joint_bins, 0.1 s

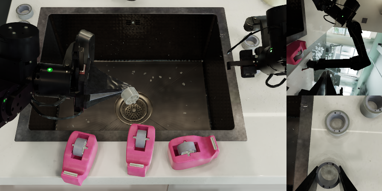R joints 1 103 74 -31 2 -1, 443 -283 26, 48 1 -88, 4 -100 2, 34. L joints -19 92 57 9 72 -70, 299 22 175, -6 -99 -13, 9 -13 99, 3. Camera -22 -2 686, 51 -2 -86, -3 -100 1

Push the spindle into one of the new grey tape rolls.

128 129 128 129 128 128 68 128 128 128 128 128 128 0
